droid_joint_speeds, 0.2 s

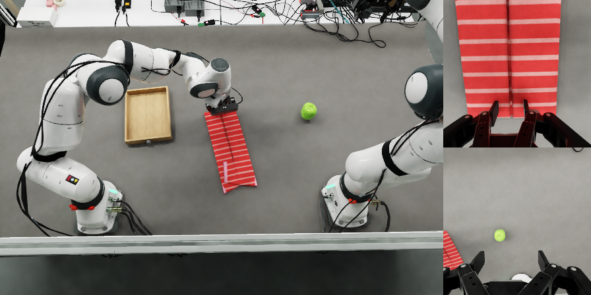R joints -1 -1 -1 -94 -1 87 5, 520 -536 459, -10 0 -99, -10 -100 1, 88. L joints -26 45 -29 -99 31 138 97, 409 2 21, 0 0 -100, -22 97 0, 45. Camera -275 21 1187, 39 -2 -92, -2 -100 1

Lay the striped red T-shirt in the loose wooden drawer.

[0.00, 0.00, 0.00, 0.00, 0.00, 0.00, 0.00, 0.01, 0.00, 0.00, 0.00, 0.00, 0.00, -0.01, 0.00, 0.54]
